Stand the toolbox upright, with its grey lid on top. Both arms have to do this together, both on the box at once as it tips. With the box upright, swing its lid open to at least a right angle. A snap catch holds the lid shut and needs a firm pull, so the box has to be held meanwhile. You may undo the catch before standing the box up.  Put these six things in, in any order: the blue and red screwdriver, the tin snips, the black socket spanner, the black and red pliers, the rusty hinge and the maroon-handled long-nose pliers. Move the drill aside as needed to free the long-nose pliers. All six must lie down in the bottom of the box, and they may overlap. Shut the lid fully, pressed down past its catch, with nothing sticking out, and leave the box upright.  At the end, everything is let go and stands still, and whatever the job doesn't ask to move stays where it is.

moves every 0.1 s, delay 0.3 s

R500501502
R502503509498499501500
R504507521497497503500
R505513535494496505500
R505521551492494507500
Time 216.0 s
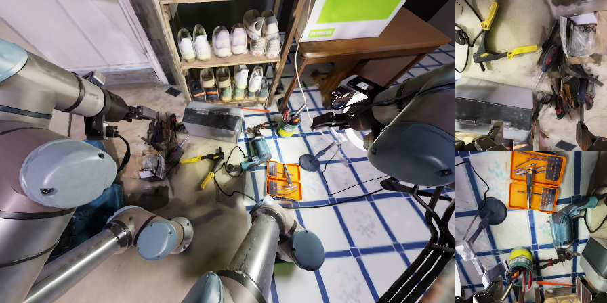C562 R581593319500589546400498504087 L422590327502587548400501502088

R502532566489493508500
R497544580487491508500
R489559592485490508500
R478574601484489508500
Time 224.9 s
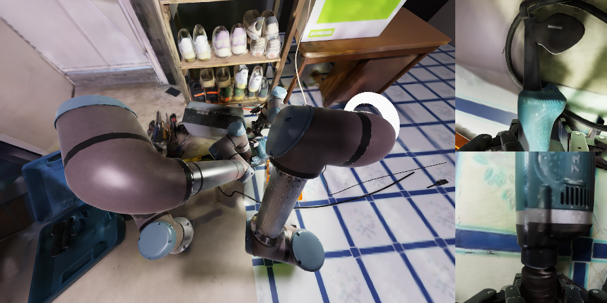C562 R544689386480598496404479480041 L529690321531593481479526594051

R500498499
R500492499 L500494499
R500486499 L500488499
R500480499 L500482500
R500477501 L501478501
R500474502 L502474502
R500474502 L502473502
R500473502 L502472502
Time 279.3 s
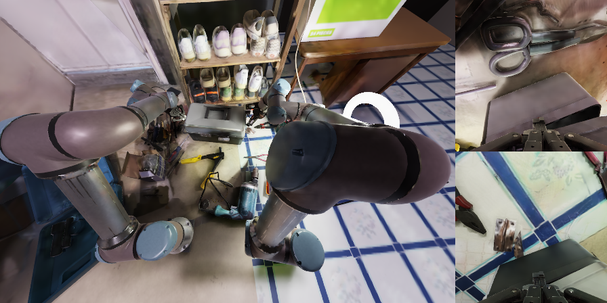C562 R526666383463593507453488413000 L427667396564576493539476589000

R501481498468500504500 L498481497469500505500
R501486498476500503500 L498486498476500504500
R501490498484500502500 L498491498484500502500
R501495498491500502500 L498495499491500501500
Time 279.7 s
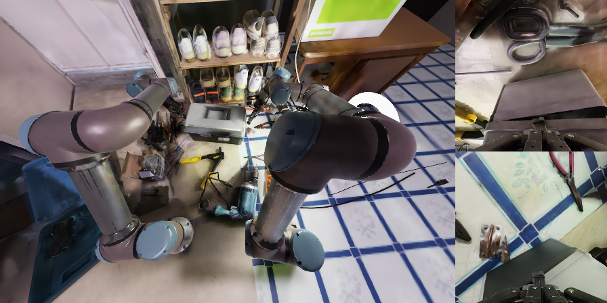C562 R526662383460590483454464419000 L427662395561574473539501592000

R500498498495500501500 L498498499495500501500
hold
hold
hold
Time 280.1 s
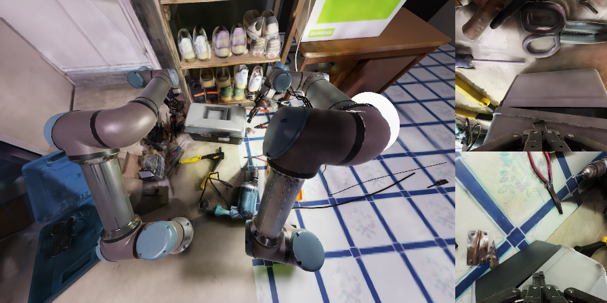C562 R526659382458585469454451426000 L427659395560570462539517591000

hold
hold
hold
hold
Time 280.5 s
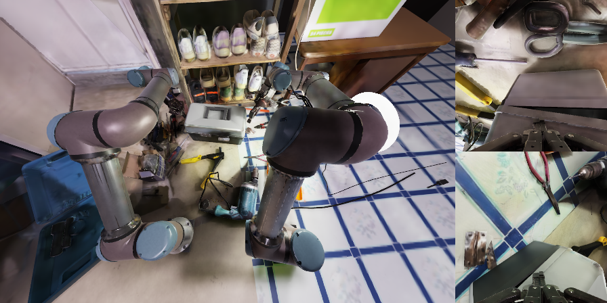C562 R526659382458585468455449427000 L427659395559570460539519590000

hold
hold
hold
hold
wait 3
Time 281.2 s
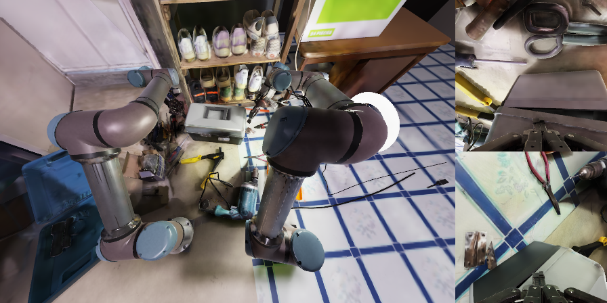C562 R526659382458585468455449427000 L426659395559570460539519590000

R500499502 L502499501
R499499503 L503499501
R498499504 L505500501
R498500504 L506500502
R497501504 L506500502
R497502504 L506501502
R497502503 L504501501
R497502502 L504501501
R496502502 L504501500
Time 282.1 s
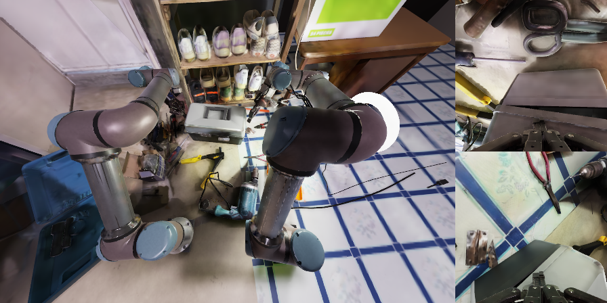C562 R526658383458585468455450427000 L427659395559570460538519590000

R496502501 L504501500
R496502501 L504501500
R496502501 L504500500
R496502501 L505500500
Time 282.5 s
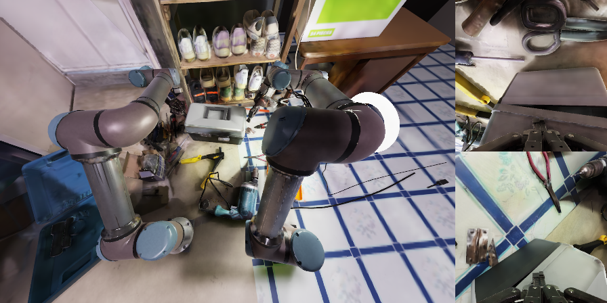C562 R526658383458585468455450427000 L428659395559570460538519590000

R496502501 L504500500
R496502501 L504500499
R497502501 L503501499
R497502501 L503501499
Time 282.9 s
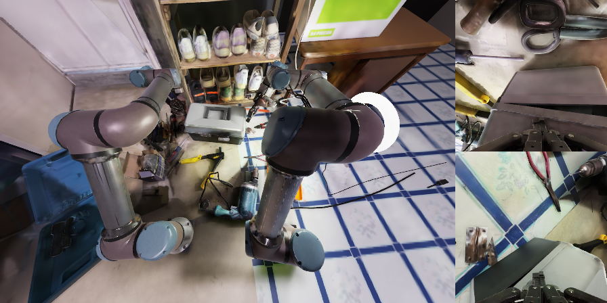C562 R525658383458585468455450427000 L429659395559570460538519590000

R497502501 L503501500
R498501501 L503501500
R497501501 L503500500
R497501501 L503500500
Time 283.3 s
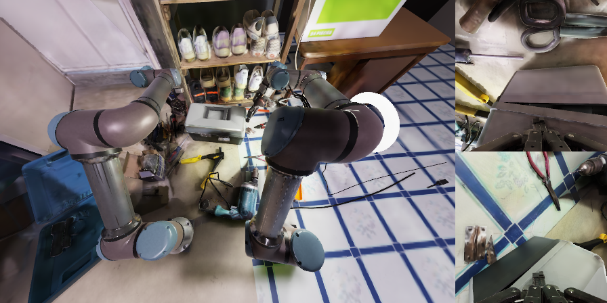C562 R524659384458585468455449427000 L430659395559570460538519590000

R497500500 L503500500
R497500500 L503500500
R497500500 L503500500
R497500500 L503500500
R497500500 L503500500
R497500500 L503500500
R497500499 L503500500
R497500499 L503500500
R497500499 L503500500
R497500499 L503500500
R497500499 L503500500
R497500499 L503500500
R497499499502499500500 L503498499
R497497498503499500500 L503497498
R497495497506499500500 L503494497
R497492495508499499500 L502492495
R496488493512499499500 L502489493
R496485491515500498500 L502487491
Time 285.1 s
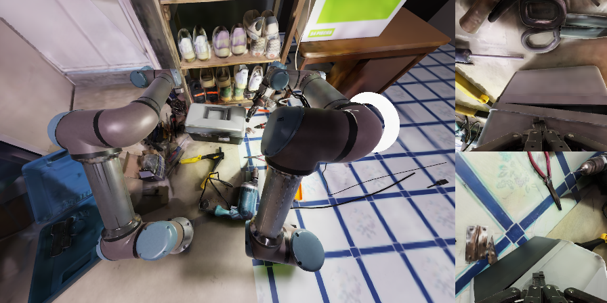C562 R524659384458585468454450426000 L430659395559570460538519590000

R496483489518500498500 L501485489
R495481488520500498500 L501483488
R495481486521500498500 L501483486
R495480486521500498500 L501483485
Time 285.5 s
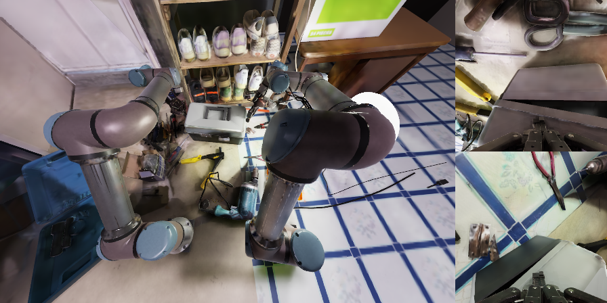C562 R524657383459588476454457422000 L430657394559570460538519590000

R495480485522499498500 L501483485
R495481484522499497500 L500483484
R494481484522499497500 L500484483501500499500
R494482483523499497500 L500485483
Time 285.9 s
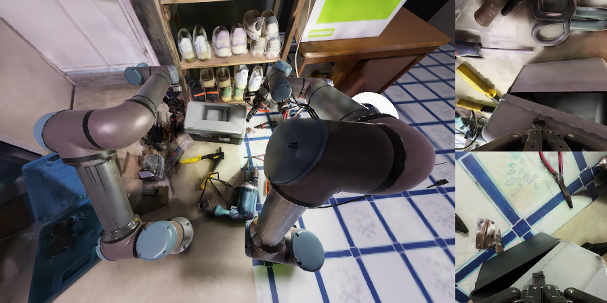C562 R524653380461592491453472416000 L429653391559570461538519591000

R494483482523500497500 L500486483507500498500
R494483481523500498500 L500487483512500498500
R494484480523500498500 L500488482516500497500
R494485480522499498500 L500488482519500497500
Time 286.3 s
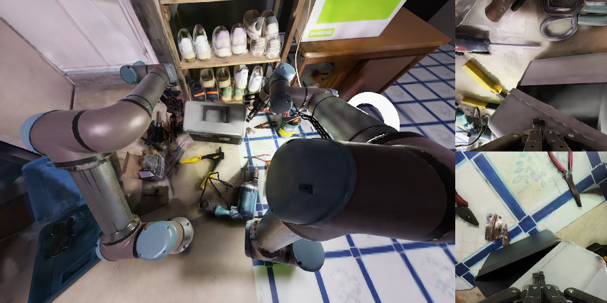C562 R523649376464593508453489412000 L429649387559571461538518591000

R494485479522499498500 L500489481521500496500
R494486479522499497500 L500490481521500496500
R494487478520499498500 L500491480522500496500
R494489477518499498500 L500492479522500496500
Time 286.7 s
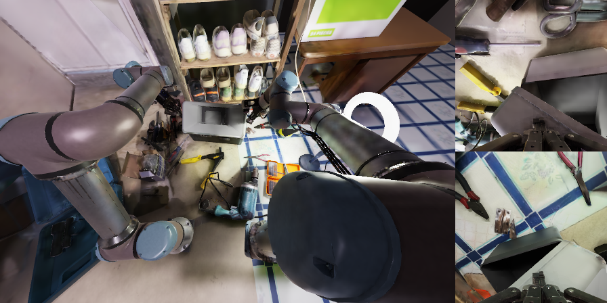C562 R523646372466591525453506412000 L428646382560574470538506592000

R494491476513500499500 L500493479522500496500
R494492476509500499500 L500494478522500496500
R494494475505500500500 L500495478522500496500
R494495475 L499497478522500496500
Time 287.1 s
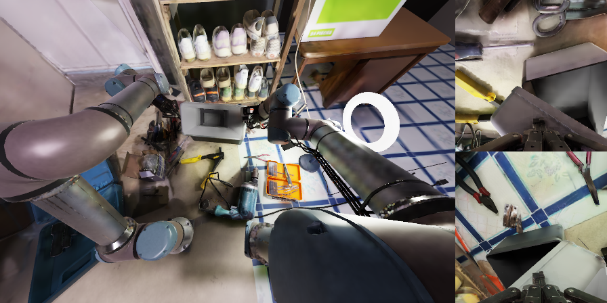C562 R522643367468586539453522414000 L428644378562577484538489592000

R494496475 L499498477522501496500
R494498475 L499499477522501497500
R494499475 L499500477522501497500
R494500475 L499501477522500497500
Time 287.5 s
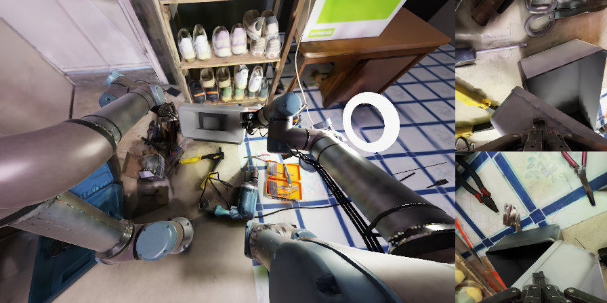C562 R521642362469584544453527416000 L427643373564577498538471588000

R494502475 L499502478522500496500
R494503475 L499503478522500496500
R494504475 L499504478522500496500
R494504475 L499504478522501496500
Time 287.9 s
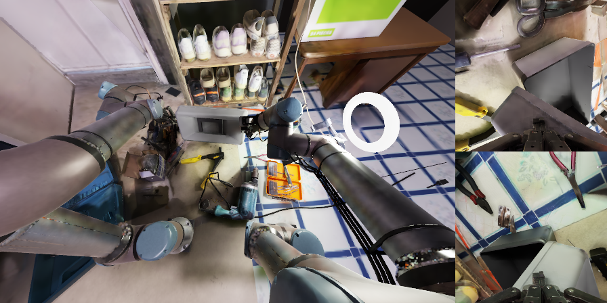C562 R520642356469584544453527416000 L426643367566574512537455581000

R494505475499499500500 L499505478522501496500
R494506476 L499506478522501497500
R494507476 L499507478522500497500
R494507476 L499507478522500497500
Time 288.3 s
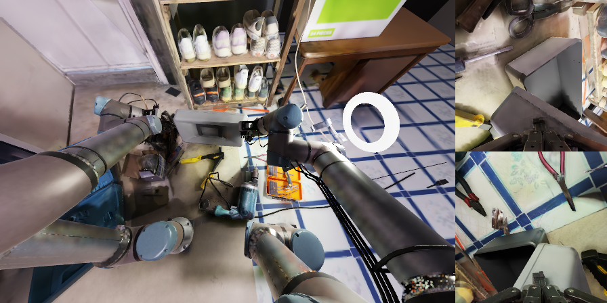C562 R520643350469584544453527416000 L426644362568569525536439571000

R494508477 L499508478516500497500
R494509477 L499509478510501498500
R494509478 L500510478504501499500
R494511478 L500512478
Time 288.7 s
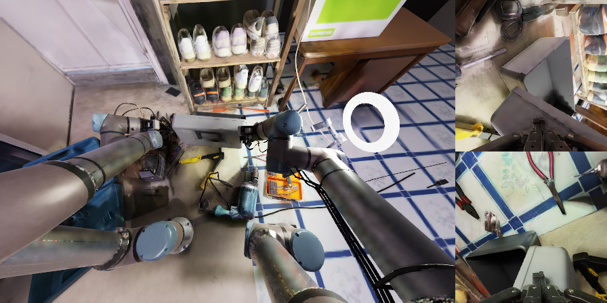C562 R519645345469585543453526416000 L425646357569562537534427559000

R494511478 L500513479
R494512479 L500514479498500499500
R500500500500500500500 L500500500500500500500
R500500500 L500500500
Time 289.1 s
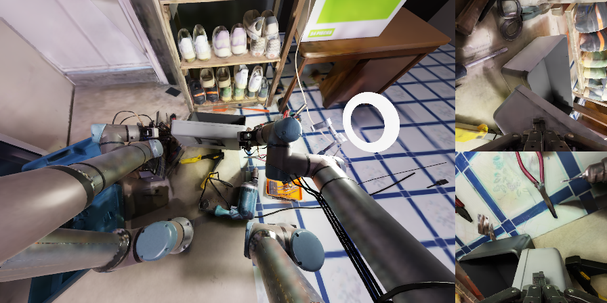C562 R518647340469585543453526416000 L424648352569559541534423554000

R502497503 L500498504
R502495506 L500494508
R502496504 L500495507
R502497504 L500496506
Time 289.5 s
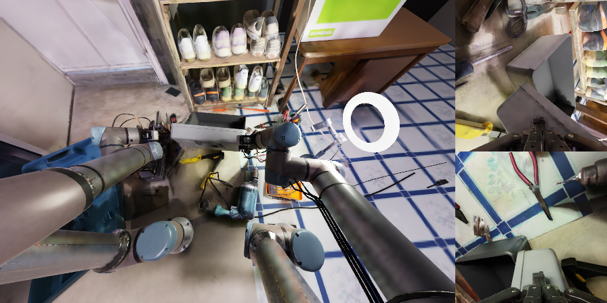C562 R518649338469585543453526416000 L424650350569559541534423554000

R501498503 L500498504
R501499501 L500499503
hold
hold
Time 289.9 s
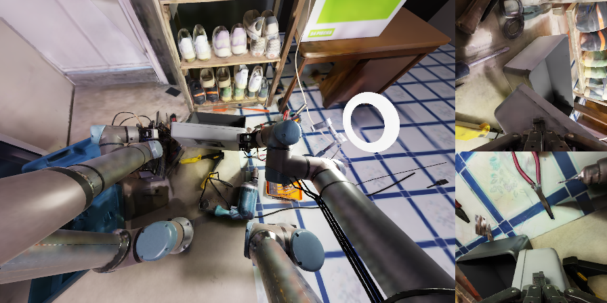C562 R518648339469585543453526416000 L424648352569559541534423554000

hold
hold
hold
hold
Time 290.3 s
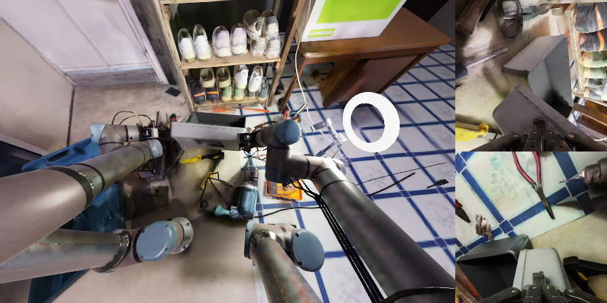C562 R518648339469585543453526416000 L424648352569559541534423554000

hold
hold
R500499501 L500500499
R499499501 L501500498
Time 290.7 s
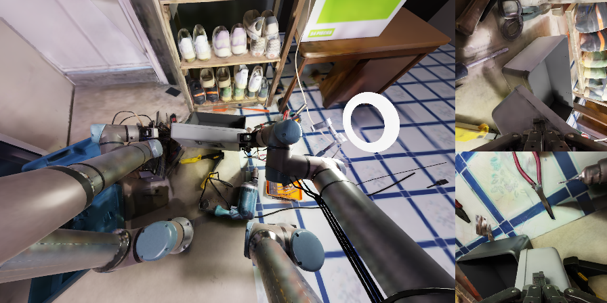C562 R518648339469585543453526416000 L424648352569559541534423554000

R499498501 L501500498
R498497502 L501499498
R498496502501499501500 L502498498501501499500
R497496502 L502498498
R497497500 L502499497
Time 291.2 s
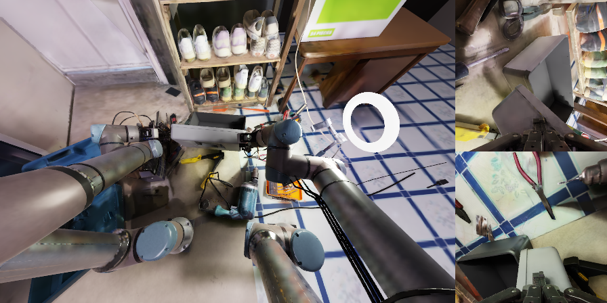C562 R518647339469585543453526416000 L424648352569559541534423554000

R497498499 L501499496
R497500496 L501501494
R496502493 L501503492499500499500
R496506490 L500505489
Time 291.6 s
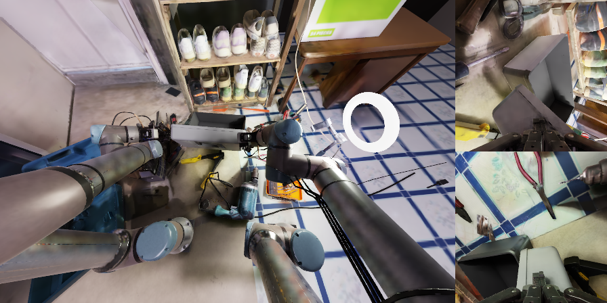C562 R519647339469585544453526416000 L424648352570559541534423554000

R495508488 L500507487
R495510485 L500509485498500499500
R495512484 L500511484
R495514483 L500513483498501500500
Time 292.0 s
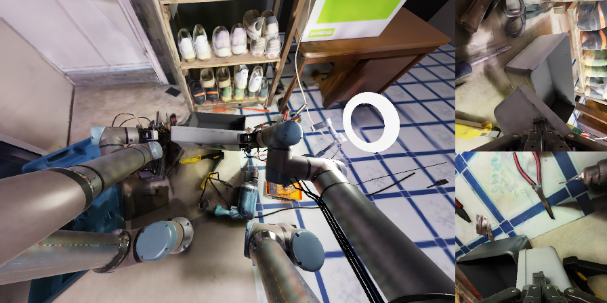C562 R518647338469584544453527416000 L424649350570559541534423554000

R495516484 L500515483
R495517484499500501500 L500516484498501500500
R494518485 L499518485
R495514489 L500514489
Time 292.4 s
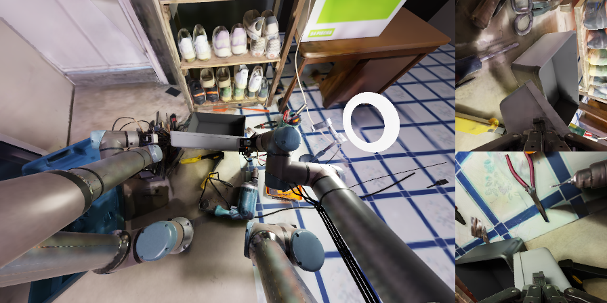C562 R518650334469584544453527416000 L423652346570559540534424555000

R495514490 L500515490498500500500
R495514491 L500515491
R495513492 L500513492
R495514492 L500514492498500500500
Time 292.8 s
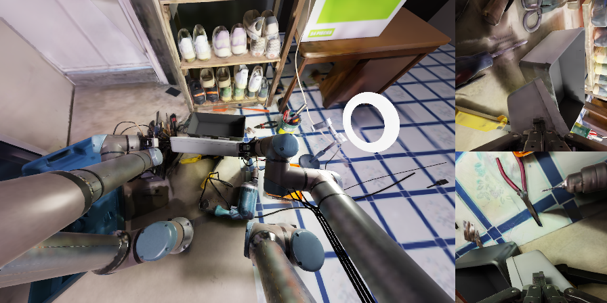C562 R518654331469585543453526416000 L423656343570560539534424556000

R495514493 L501513493
R496513493 L501513493
R496511494 L501511494
R496510495 L501511495498500499500
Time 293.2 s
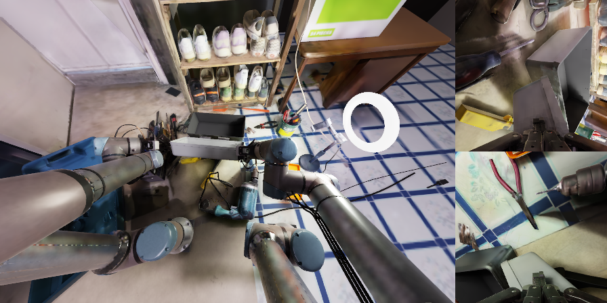C562 R517657329469585543453526416000 L423659341569561538534425557000

R496510495 L501510495
R496510496 L501510496
R496509496 L501509496
R496509497 L501508497
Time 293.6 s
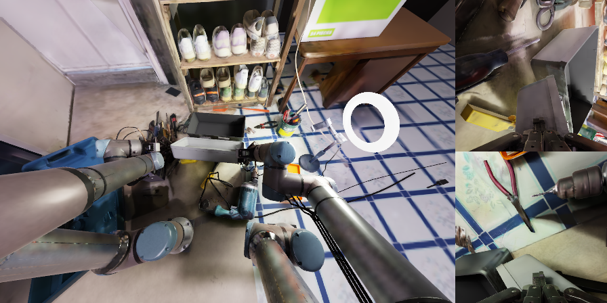C562 R517660328469585543453526416000 L423662340569561538534426557000

R496507497 L501507497
R496506498 L501506498
R496506498 L501506498499501500500
R496505498 L502505498
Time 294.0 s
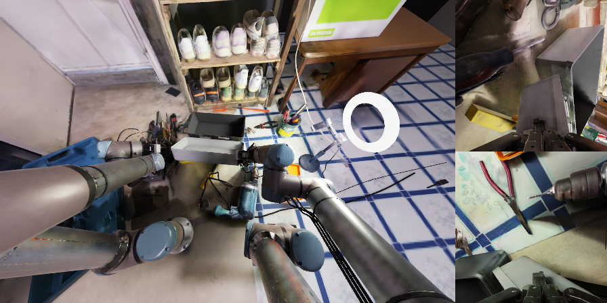C562 R517663327469585543453526416000 L422664339569561537534426558000

R497505498 L502505498
R497505498 L502505498
R497505498 L502505498
R497505498 L502505498
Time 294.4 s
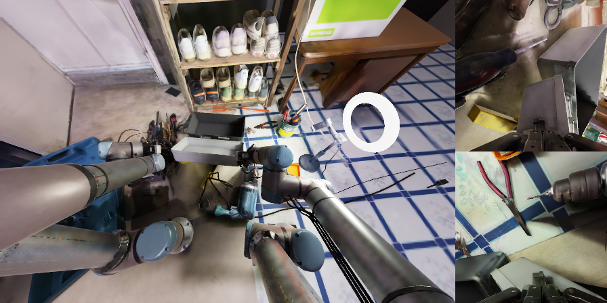C562 R517664327469585543453526416000 L422665339569562537534426558000

R497504498 L502505498
R497504498 L502505498
R497503499 L502504499
R496503499 L502503499
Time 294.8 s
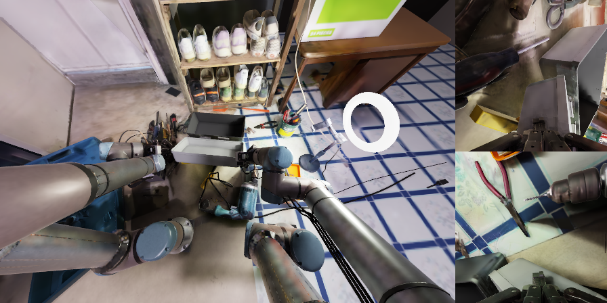C562 R517665326469585543453526416000 L422666338569562537535427558000

R496503499 L501503499
R496504499 L501503499
R496504499 L501504499499500499500
R496504498 L501504499
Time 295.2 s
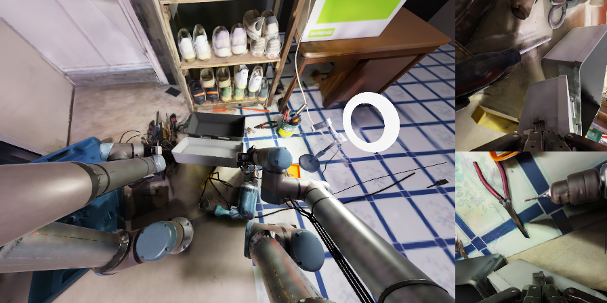C562 R517666326469585543453526416000 L422667338569562537535427559000

R497503499 L502504499
R497502499 L502503499
R497502499 L502502499
R497501499 L502501499
